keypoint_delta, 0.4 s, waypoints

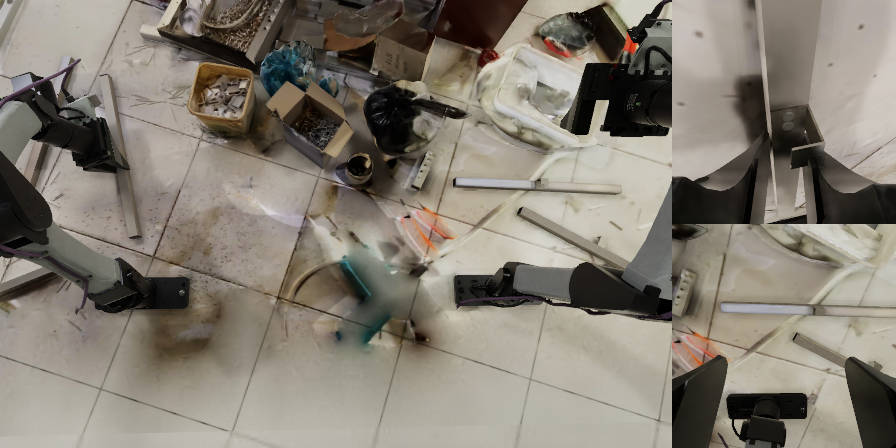R 450 606 280, 1 86 50, 100 -1 0, 87. L -469 904 288, 26 96 9, 93 -28 25, 22. Camera 923, 4 99 17, 100 -4 0

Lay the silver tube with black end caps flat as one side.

L511455492466511476507496487
